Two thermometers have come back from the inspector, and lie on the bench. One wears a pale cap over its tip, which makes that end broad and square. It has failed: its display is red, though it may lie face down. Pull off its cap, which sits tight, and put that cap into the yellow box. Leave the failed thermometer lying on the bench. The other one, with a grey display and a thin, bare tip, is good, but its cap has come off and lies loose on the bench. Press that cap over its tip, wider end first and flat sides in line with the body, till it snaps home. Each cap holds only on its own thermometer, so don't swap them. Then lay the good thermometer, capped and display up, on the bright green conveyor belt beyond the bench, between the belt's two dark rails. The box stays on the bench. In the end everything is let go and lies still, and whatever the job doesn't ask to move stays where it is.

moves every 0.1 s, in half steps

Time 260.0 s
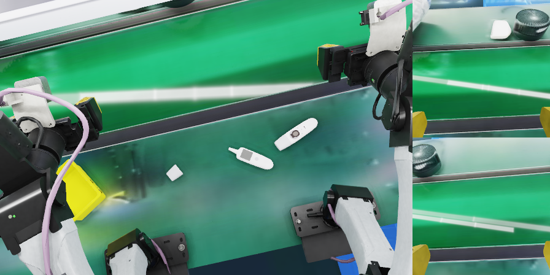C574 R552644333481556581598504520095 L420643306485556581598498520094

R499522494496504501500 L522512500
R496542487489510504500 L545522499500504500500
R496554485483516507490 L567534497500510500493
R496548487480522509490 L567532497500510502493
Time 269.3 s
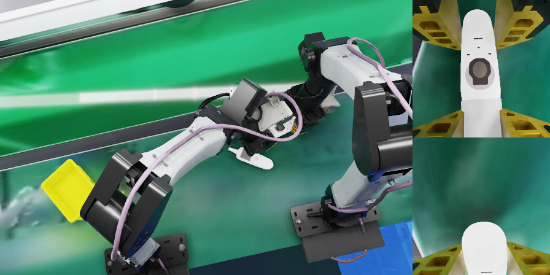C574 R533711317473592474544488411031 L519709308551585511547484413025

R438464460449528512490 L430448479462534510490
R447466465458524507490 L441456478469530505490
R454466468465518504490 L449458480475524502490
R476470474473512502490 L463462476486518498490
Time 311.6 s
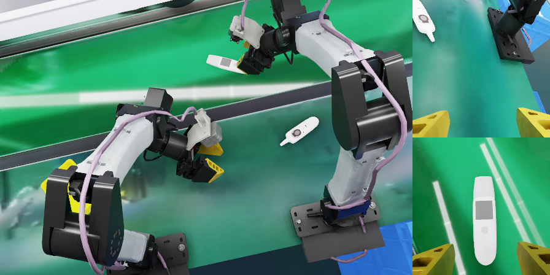C574 R504701360438576518531503595051 L491694287583551478506453412056

R501506496
R500506498
R500506498
R500506498
R500506498
R500506498
R500506498
R500506498
R500506498
R500506498
R500504498
hold
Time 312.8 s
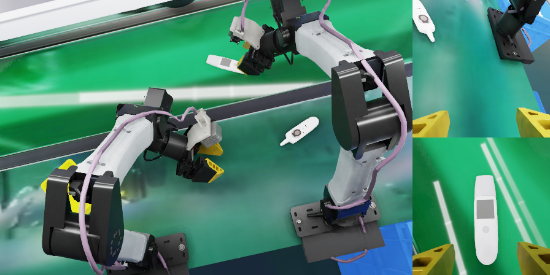C574 R504701359438576518531503595051 L491694287583551478506453412056

hold
hold
hold
hold
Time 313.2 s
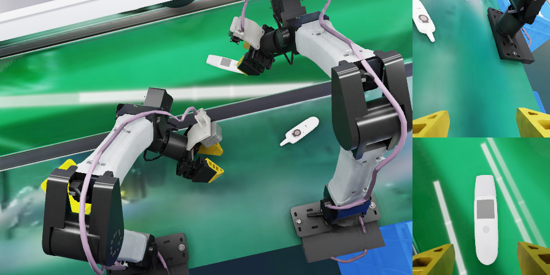C574 R504701359438576518531503595051 L491694287583551478506453412056

done
